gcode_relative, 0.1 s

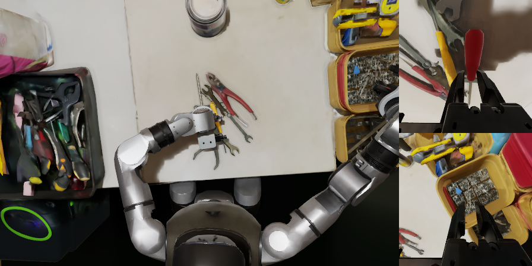R 342 -404 172, 48 -18 -86, -35 -93 0, 17. L 263 34 15, 5 2 -100, -16 99 2, 20. Camera 292 -7 874, -9 6 -99, 0 -100 -6

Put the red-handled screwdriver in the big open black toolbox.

T1 G91 G1 X0.0 Y0.0 Z0.0 A0.0 B0.0 C0.0 S17.7
T2 G91 G1 X0.4 Y0.1 Z0.0 A-0.2 B-0.2 C-0.1 S0.0
